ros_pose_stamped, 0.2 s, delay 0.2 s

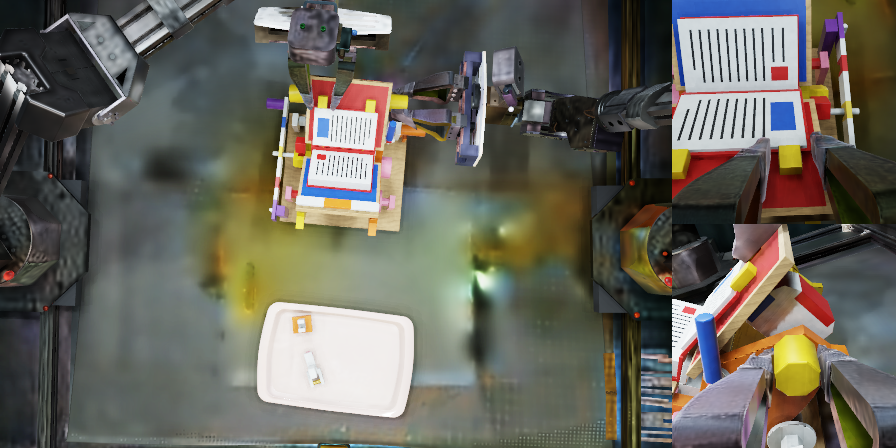R 187 -79 111, 9 100 0, 97 -9 -24, 22. L 177 21 159, -73 5 -68, 7 100 0, 20. Camera -6 -4 846, 4 1 -100, 1 -100 -1
right_pose: {position: {x: 0.1869, y: -0.0794, z: 0.1112}, orientation: {x: -0.576, y: -0.410, z: -0.461, w: 0.537}}
right_gripper: {position: 0.0219}
left_pose: {position: {x: 0.1768, y: 0.0210, z: 0.1594}, orientation: {x: -0.034, y: -0.916, z: -0.013, w: 0.399}}
left_gripper: {position: 0.0204}

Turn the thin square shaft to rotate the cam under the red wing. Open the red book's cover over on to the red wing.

right_pose: {position: {x: 0.1871, y: -0.0796, z: 0.1115}, orientation: {x: -0.575, y: -0.409, z: -0.461, w: 0.537}}
right_gripper: {position: 0.0000}
left_pose: {position: {x: 0.1643, y: 0.0205, z: 0.1669}, orientation: {x: -0.028, y: -0.921, z: -0.020, w: 0.389}}
left_gripper: {position: 0.0315}
